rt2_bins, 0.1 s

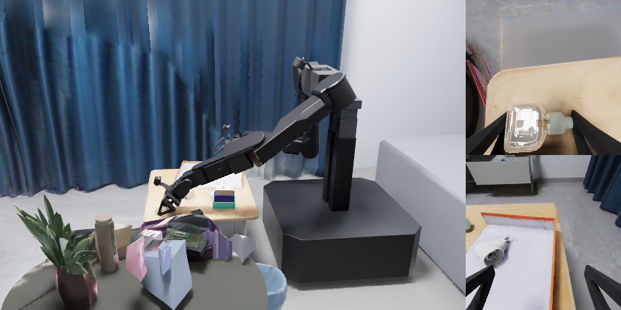R 435 -232 107, 92 0 -39, -2 -100 -3, 99. L 688 192 18, 65 -8 -75, -12 -99 1, 66. Camera 575 1781 824, -10 -93 -34, -99 11 0

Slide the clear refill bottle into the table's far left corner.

0 128 128 128 128 128 128 3 128 128 128 128 128 128 106
